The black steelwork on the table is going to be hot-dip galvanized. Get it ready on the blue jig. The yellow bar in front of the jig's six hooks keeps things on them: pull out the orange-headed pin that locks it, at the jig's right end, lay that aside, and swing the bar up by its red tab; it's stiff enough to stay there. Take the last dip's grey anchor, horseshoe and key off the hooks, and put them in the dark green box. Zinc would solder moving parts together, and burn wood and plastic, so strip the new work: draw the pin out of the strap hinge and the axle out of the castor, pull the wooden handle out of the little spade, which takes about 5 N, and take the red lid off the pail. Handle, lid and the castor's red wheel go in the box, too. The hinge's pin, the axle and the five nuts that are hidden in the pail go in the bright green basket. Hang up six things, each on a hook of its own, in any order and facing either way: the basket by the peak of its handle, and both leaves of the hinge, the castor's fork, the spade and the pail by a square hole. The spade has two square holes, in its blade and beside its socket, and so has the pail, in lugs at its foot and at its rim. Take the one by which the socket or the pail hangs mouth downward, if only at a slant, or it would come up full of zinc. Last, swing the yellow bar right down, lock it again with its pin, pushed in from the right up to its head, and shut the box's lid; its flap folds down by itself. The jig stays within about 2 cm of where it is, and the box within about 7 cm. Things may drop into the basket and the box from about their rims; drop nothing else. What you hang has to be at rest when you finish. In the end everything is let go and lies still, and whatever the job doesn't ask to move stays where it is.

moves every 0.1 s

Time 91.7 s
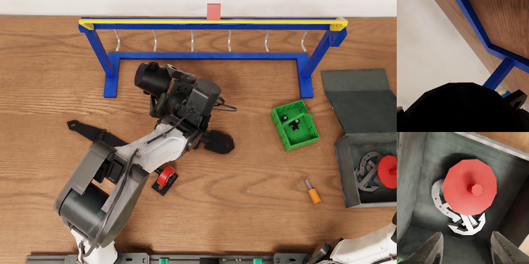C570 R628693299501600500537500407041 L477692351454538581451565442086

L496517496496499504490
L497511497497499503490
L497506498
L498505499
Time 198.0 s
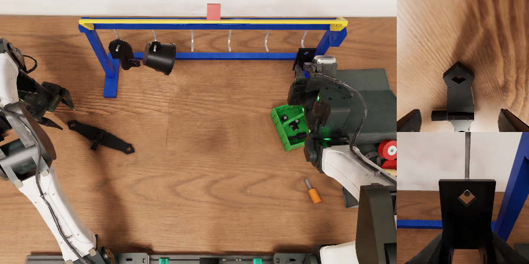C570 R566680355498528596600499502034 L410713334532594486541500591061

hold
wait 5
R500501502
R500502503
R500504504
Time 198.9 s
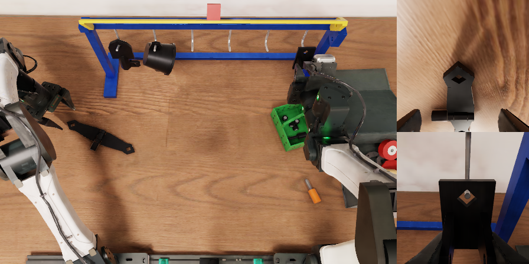C570 R566680356498527596600499502034 L410713334532594486541500591061

R501504505
R501504506
R501504507
R500504506
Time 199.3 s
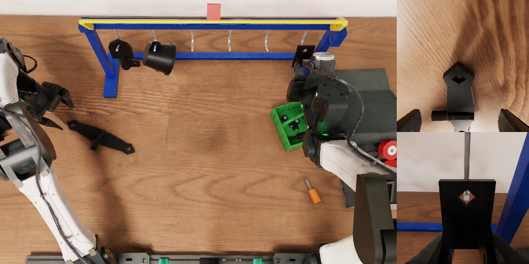C570 R566681358498527596600499502034 L410713334532594486541500591061

R500504505
R500505506
R500504505
R500505506
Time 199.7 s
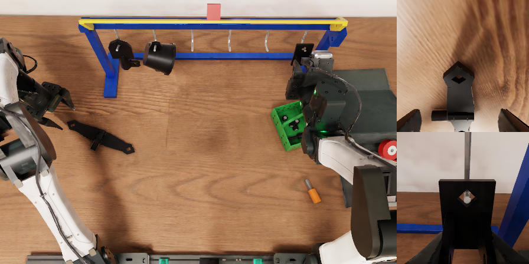C570 R566683360498527596600499502034 L410713334532594486541500591061

R500505506
R500505506
R500505505
R501505505
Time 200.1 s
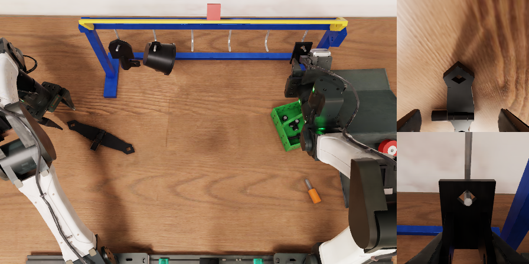C570 R566684362498527596600499502034 L410713334532594486541500591061

R501503504
R500502502
hold
hold
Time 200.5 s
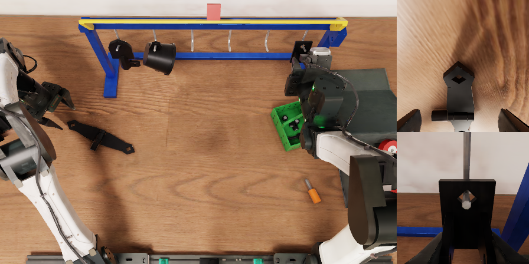C570 R566684363499527596600499502034 L410713334532594486541500591061

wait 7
R500501499500500500522 L502504499
R500501499500500500522 L503509498
R500501499500500500520 L507518495
R500502499 L510523494
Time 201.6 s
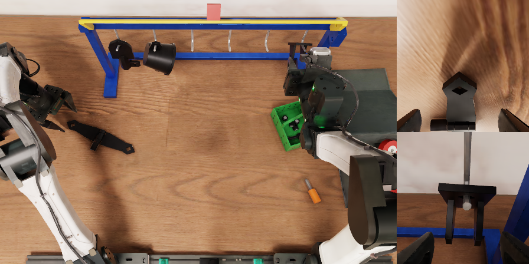C570 R566684363498527596600499502055 L410718333532593485541500591061

R499501493 L512522493
R499500487 L511518495
R499497475 L509510497
R499494464499499500500 L508507499
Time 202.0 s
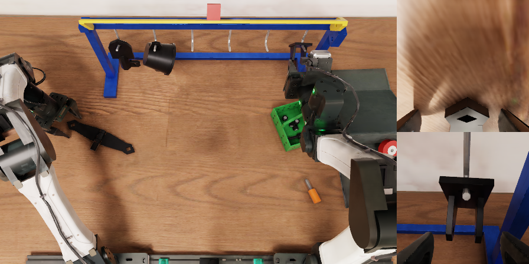C570 R566685361498527596600499502056 L411724331533593486540500592061

R499491467 L508507499
R498494474 L508506499
R498503482 L508506498499501500460
R498507486497500500500 L508506498500501500460
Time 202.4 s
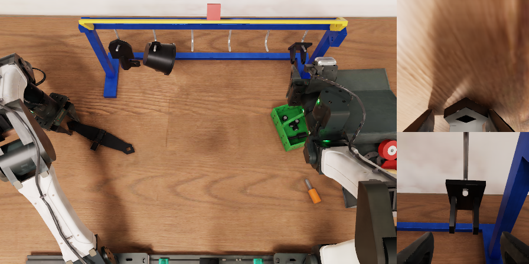C570 R566680355498525597600499502056 L411724331532593486540500592040

R498507489 L508504501501501500460
R499506490 L508503499500501500470
R500505490 L507503499500501500470
R500505490 L507504499500501500470
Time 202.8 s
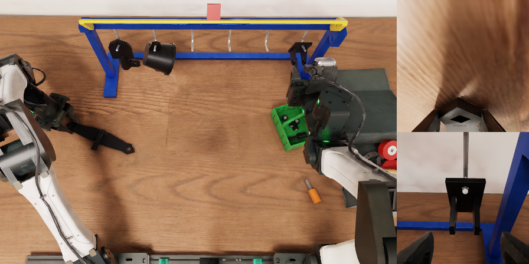C570 R566680355498525597600499502056 L411724331532594486540500592031

R499505490 L507504499
R499505490 L507503499
R500505490 L507503499
R500505490 L507504499
R499505490 L507504499
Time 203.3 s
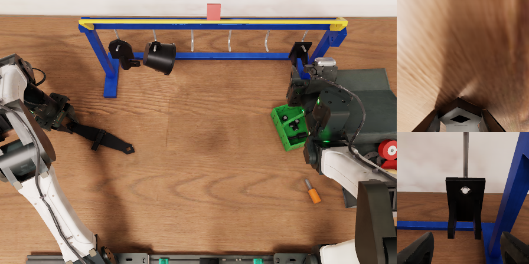C570 R566681355498525597600499502056 L411724331532594486540500592031

R499505490 L507504499
R500505490 L507504499
R500505490 L507503499
R500505490 L507503499
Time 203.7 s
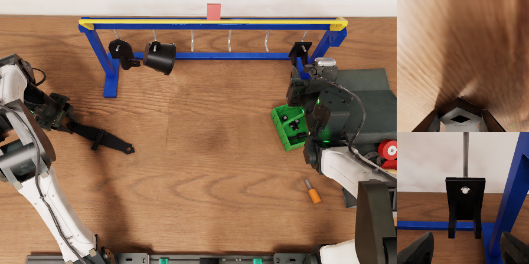C570 R566681355498525597600499502056 L411724331532594486540500592031

R499505490 L507504499
R499505490 L507503499
R499503493 L507504499
R499503493 L507504499
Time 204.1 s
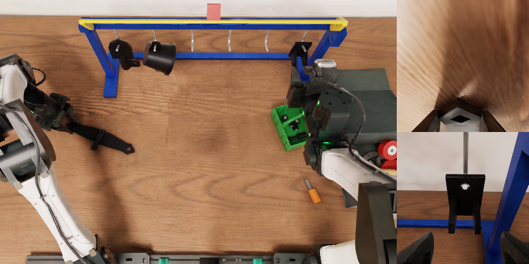C570 R566681354498526597600499502056 L411724331532594486540500592031

R499503494 L507504499
R499503494 L507503499
R499503494 L507504499
R499503494 L507504499
R499503494 L507504499
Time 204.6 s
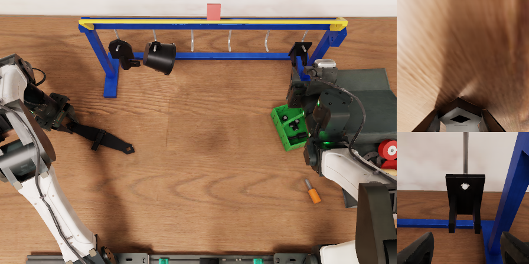C570 R566681354498526597600499502056 L411724331532594486540500592031

R499503494 L507504499
R499503494 L507504499
R499502495 L507504499
R499502497 L507504499
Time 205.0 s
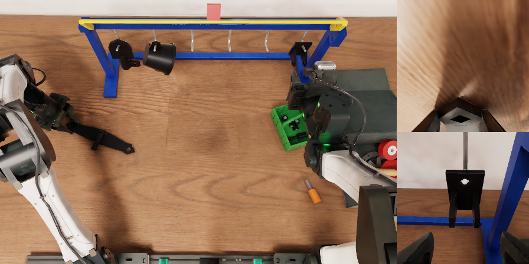C570 R566681352498527596600499502056 L411724331532594486540500592031

R499501498 L507504499
R499501499 L507504499
L507503499
L507504499
L507503499
L507503499
L507504499
L507504499
L507504499
R493502497499498500482 L507504499
R487503494498497501482 L507503499
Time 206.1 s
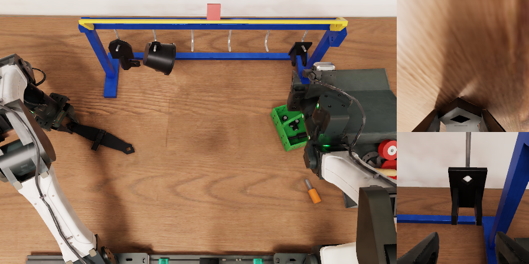C570 R565682352497528596600499503043 L411724331532594486540500592031

R472507486496495502491 L507503499
R460510481494493503500 L507504499
R448513475492492503500 L507504499
R444514472491493503500 L507503499
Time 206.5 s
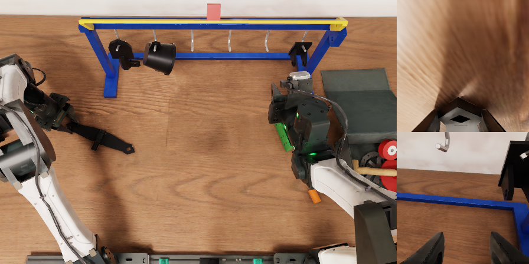C570 R549686344485536592599501516038 L411724331532594486540500592031

R442514471491493503500 L507504499
R444513472492494503500 L507504499
R445514472492495502500 L505498496499498500490
R445514472491496501500 L504493494499495500490
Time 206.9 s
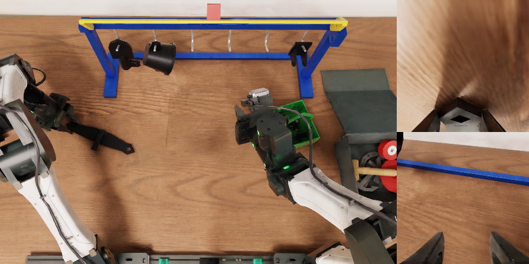C570 R529692334473545585596504528038 L411724331532594486539500592031

R444512474492496500500 L505486487500487500490
R441508479494496500500 L508479482500481499490
R438507482495496500500 L511480476501473499490
R438511481494496499500 L513482476502468500490
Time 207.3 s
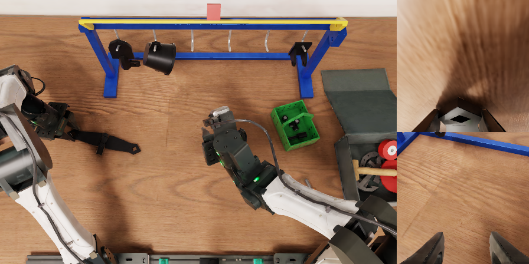C570 R508697321465555576592505539038 L413723325534593489527502596031

R438512480494496498500 L517483475502464499490
R436511481495496498500 L520485474501462498490
R435511480496496498500 L520487474501461497490
R434512479496496497500 L520488473501461497490
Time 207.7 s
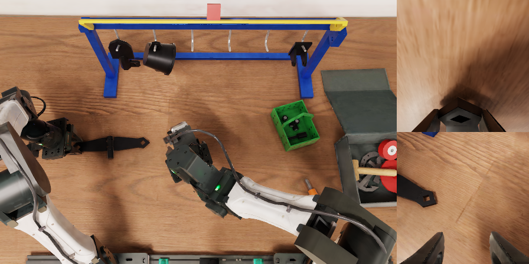C570 R484703309460564565587504550038 L418722314533594504488500599031

R434513479497495497500 L519489474501462497490
R433513479497495497500 L518490475501463497490
R437513480498495496500 L515492480501467496490
R439513482499495496500 L513493483501471496490
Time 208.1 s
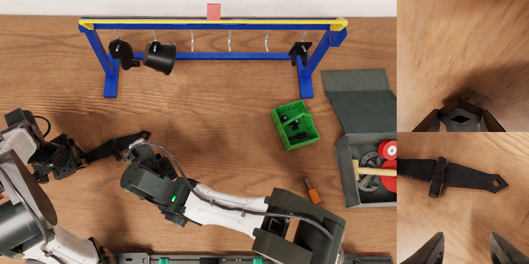C570 R462708299458570557581501559038 L423722306530594515456500590031

R454517498 L510499489501478497490
R467522514 L508504493501484497490
R482522521501503499500 L506506497501489498490
R487518520501503500500 L505505498501493498490
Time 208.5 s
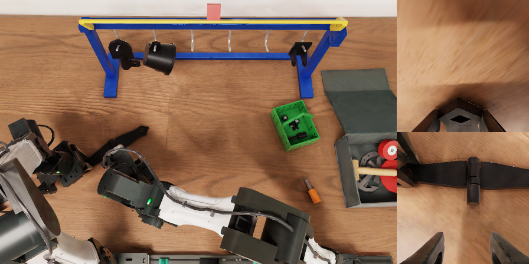C570 R452714298457572555579500562038 L425724304529594520443500583031

R492509518502503501500 L503503497500495499490
R494504516502503501500 L503503496500497500490
R495503513 L503503496
R495503513 L503503496
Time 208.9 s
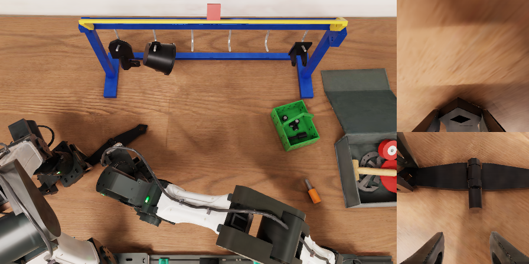C570 R451714299457571555579500561038 L425724304529593521442500581031

R497505512 L503503496
R497506512 L503503496
R497506512 L503503496
R497506512 L503503496
R497505512 L503503496
R497505512 L503503496
R497505512 L503503496
R497505512 L503503496
R497505512 L503503496
R500505510 L503503496
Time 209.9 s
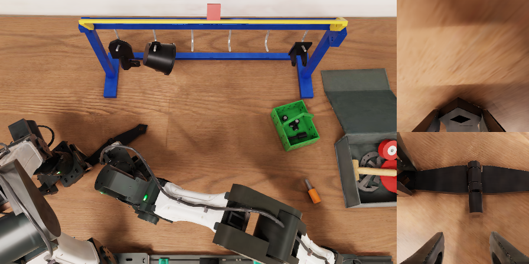C570 R450715301458571556580500560038 L425724304529593521442500581031

R501502507 L503503496
R500500504 L503503496
R498499503 L503503496
R498499503 L503503496
R498499503 L503503496
R499499502 L503503496
R499500502 L503503496
R499500502 L503503496
R499500502 L503503496
R499500502 L503503496
R499499502 L503503496
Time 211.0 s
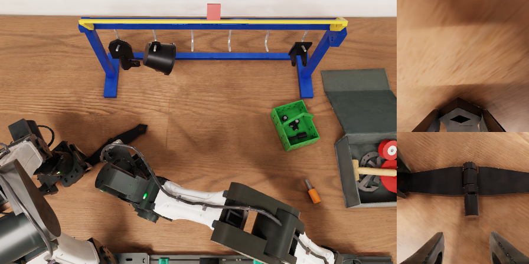C570 R451716302458571557580500560038 L425724304529593521442500581031

L503503496
L503503496
L503503496
L503503496
R498502504 L503503496
R497505507500499500500 L503503496
R494511512500498500500 L503503496
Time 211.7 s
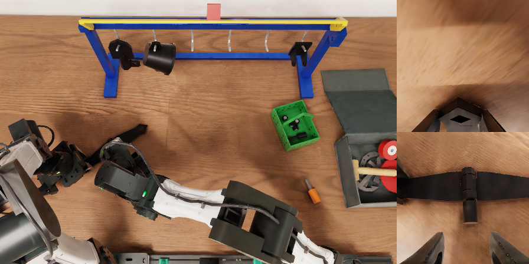C570 R450716304458570557581500559038 L425724304529593521442500581031

R492516515500497500500 L503503496
R491518514499496500500 L503503496
R491518511499495500500 L503503496
R491513507499495500500 L503503496
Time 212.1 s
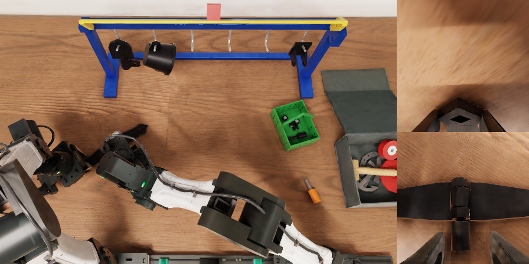C570 R448721311458569559580499560038 L425724304529593521442500581031

R492510504499495500500 L503503496
R494505500498495500500 L503503496
R495503497498496501500 L503503496
R496501496498497501495 L503503496
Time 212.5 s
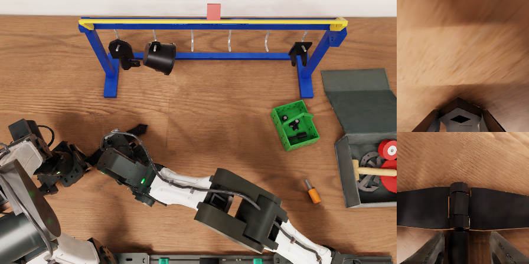C570 R447723312457569558579499561037 L425724304529593521442500581031

R497502495498497501495 L503503496
R497502495498497500494 L503503496
R498502495498498500494 L503503496
R498502495498498500494 L503503496
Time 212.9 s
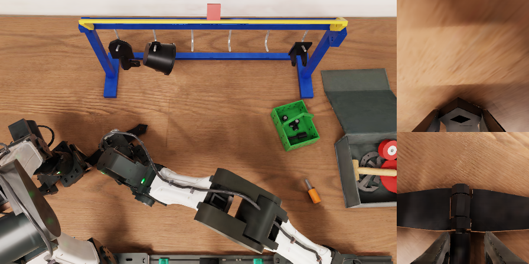C570 R446723312456569558579499562029 L425724304529593521442500581031

R498503495498498500494 L503503496
R498503495498498500494 L503503496
R498503495498498500494 L503503496
R498503495498498500494 L503503496
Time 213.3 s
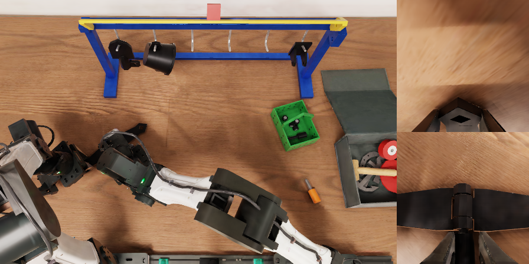C570 R446723312455569557578499562020 L425724304529593521441500581031

R499503496498498500494 L503503496
R500503496499499499494 L503503496
R501503497499499499494 L503503496
R501503497499499499495 L503503496
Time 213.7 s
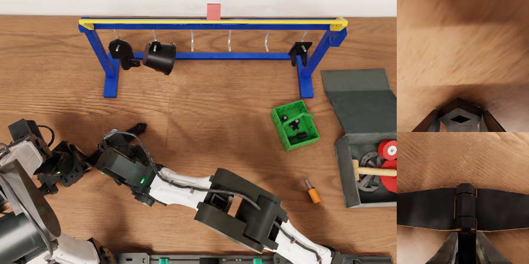C570 R446723312455569556578500563016 L425724304529593521441500581031

R501503497499499499495 L503503496
R502505493498500498507 L503503496
R503508489498500497500 L503503496
R507511486497500496500 L503503496
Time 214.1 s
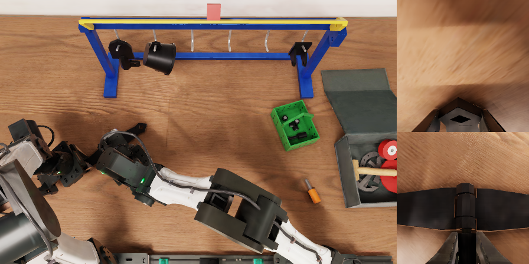C570 R446723312455569556578500563016 L425724304529593521441500581031

R511514484496502494500 L503503496
R516515479496502494500 L503503496
R519515475496501494500 L503503496
R524515470495500494500 L503503496
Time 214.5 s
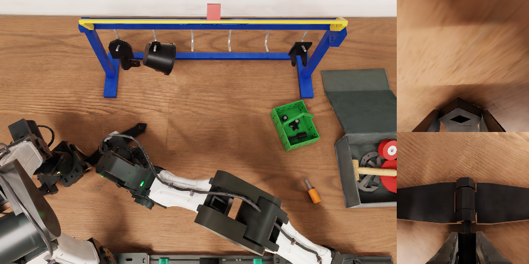C570 R447723310457570557579499561016 L425724304529593521441500581031

R528515466495499495500 L503503496
R528510466497499497500 L503503496
R527507468498499499500 L503503496
R522504473498500499500 L503503496
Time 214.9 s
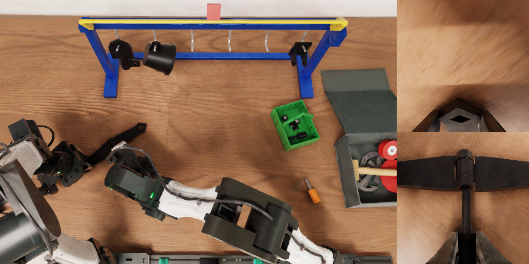C570 R452723304456569558579499562016 L425724304529593521441500581031

R518501478498501500500 L503503496
R513501482 L503503496
R510501485 L503503496
R508501487 L503503496
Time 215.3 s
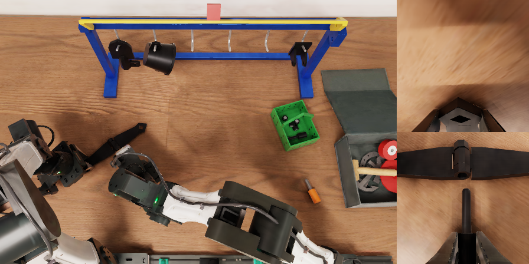C570 R454723302456569558580499561016 L425724304529593521441500581031

R508501487 L503503496
R508501487 L503503496
R508501487 L503503496
R507501487 L503503496
R508501487 L503503496
R505501490 L503503496
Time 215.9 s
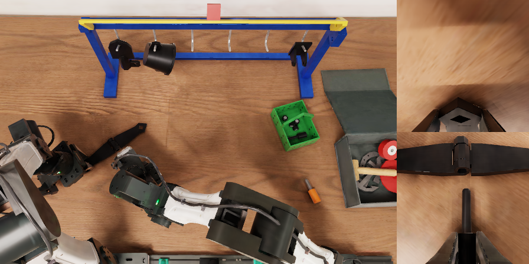C570 R455723301456569558580500560016 L425724304529593521441500581031

R505501491 L503503496
R504501491 L503503496
R504501491 L503503496
R504501491 L503503496
R504501491 L503503496
R504501491 L503503496
R503501493 L503503496
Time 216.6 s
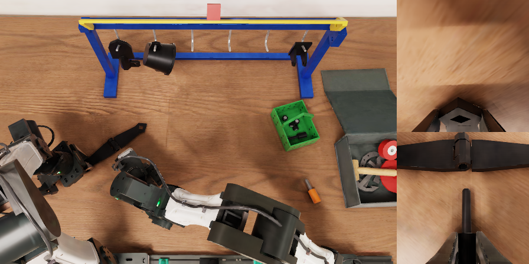C570 R456723300456569558580500561016 L425724304529593521441500581031

R502500496 L503503496
R501500497 L503503496
L503503496
L503503496
L503503496
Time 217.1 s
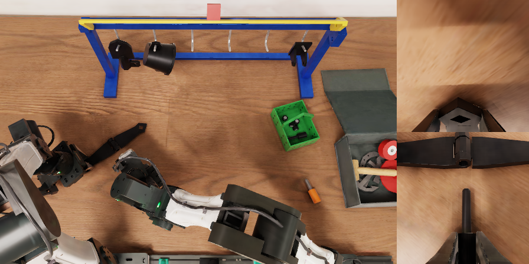C570 R456723299457570557580500560016 L425724304529593521441500581031

R500493499500499500490 L502497495
R500486499 L501490494
R499471500 L500478494
R496456502 L497465496
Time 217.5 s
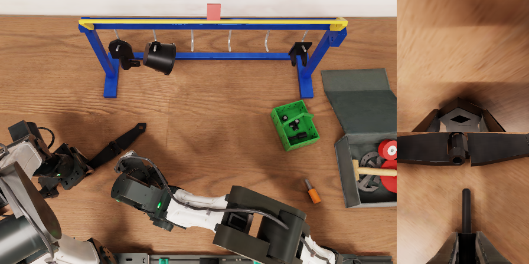C570 R459721297460573555579497561015 L427722300532593517441506580031

R503449506501503505490 L499461508506505507490
R510447511501506508490 L502461518510511512490
R531456515500513509490 L513467523512521518490
R553469516497519508490 L523470525513528522490
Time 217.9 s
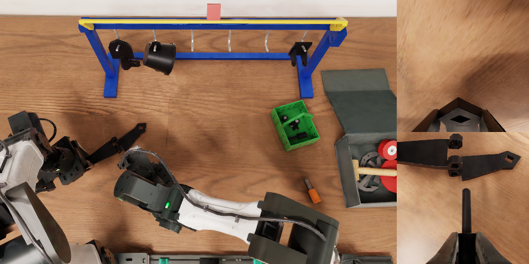C570 R463709296459572556581500559015 L428714303527594519448498585031

R568476520496526507490 L527470528514532525490
R571475523496530508490 L526470529515533528490
R570470523497532509490 L526469531516534529490
R570468523498534510490 L525467532517534530490
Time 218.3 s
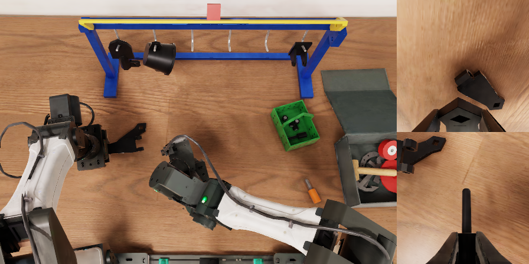C570 R490703299475577559594506532015 L443707311512596524491477597031

R570469524499537511490 L526465533518533531490
R570471524499538511490 L527463534519533531490
R572474526500540512490 L528461535520532531490
R572475526500542512490 L528459536521531531490
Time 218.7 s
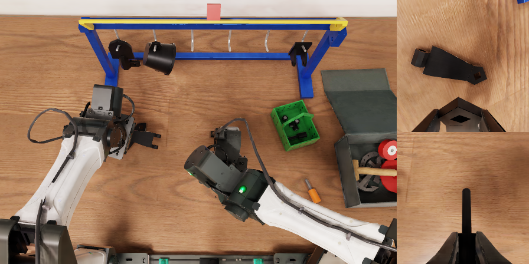C570 R515696303492579561599514494015 L455701319498593537535466587031

R574479526501544512490 L530457536522531532490
R573483527502545512490 L531456536522530532490
R574488528503547511490 L533456536522529533490
R574493528503548510490 L534458536522528534490
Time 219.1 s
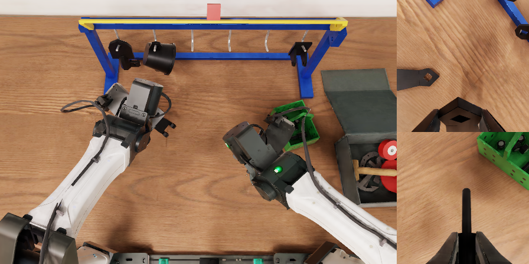C570 R536692309510581558587521455015 L467692329491582556567463565031

R571498529505548510490 L536459536523527535490
R568500531506548509490 L537458536523526535490
R561507531506544507490 L540455537524525536490
R554510532507540506490 L543453537525523536490
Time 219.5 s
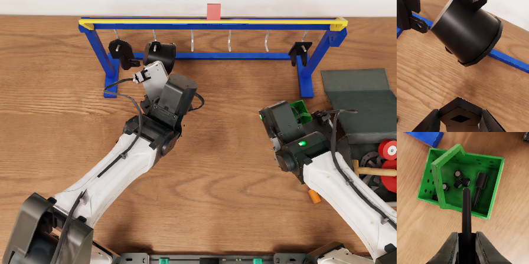C570 R561697315532583545548527417015 L484681342491560580593477528031

R537514528508529504490 L541455533523519534490
R524516525508520502490 L537459529521516532490
R512521518505511500490 L523471528516511524490
R510527510503507499490 L513482528511508518490
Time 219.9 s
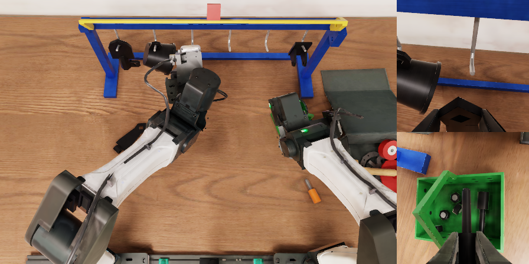C570 R566704321535582544531534411015 L496674353495540591600498506031

R510526504501504497490 L505490522506505512490
R510520502500503497490 L502491517504504507490
R509511504500503497490 L501487512504503502490
R509505505501503497490 L502483509505502500490
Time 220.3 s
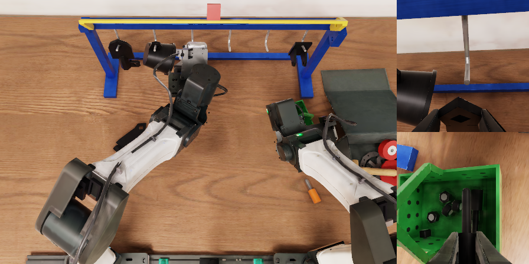C570 R566709320536583543530534411015 L496676356495540592600507502031

R508502506501503497490 L504482506505501499490
R508501506501503497490 L504483505505501499490
R508501506501503497490 L503484505504501498490
R508501506501502497490 L503484505504500498490
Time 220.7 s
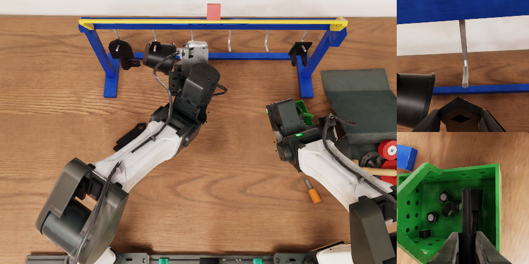C570 R566710320536583543529534411015 L496676357496539592600507501031

R508501506501502497490 L503484505504500498490
R508501506501502497490 L503484505504500498490
R508501506501502497490 L502485505504500498490
R508501506501502497490 L503485505504500498490
R508501506501502497490 L503485505504500498490
R508501506501503497490 L502485505504500498490
R508501506501502497490 L502484504504500498490
R508500505501502497490 L502484504504500498490
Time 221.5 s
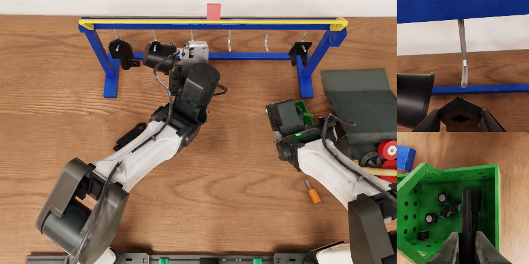C570 R567710320536583543529533410015 L497676357496539592600507501031

R507498506501502497490 L502484504504500498490
R507498505501502497490 L502484504504500498490
R507498505501502497490 L502484505504500498490
R507498506501502498490 L502485504504500498490
R506498506501502498490 L501489503503500499490
